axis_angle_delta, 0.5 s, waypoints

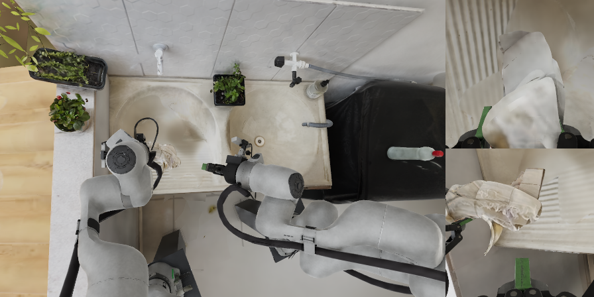R 373 -30 304, 41 53 -74, -38 -64 -67, 0. L 511 158 215, 16 -6 -99, 93 -32 17, 51. Camera 351 62 1170, 7 -20 -98, -37 -92 16

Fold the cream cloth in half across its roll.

right position: 0.1 0.0 0.1; rotation: -0.07 -0.19 -0.98 0.2; gripper: 0.0
left position: 0.0 0.0 0.0; gripper: 1.1
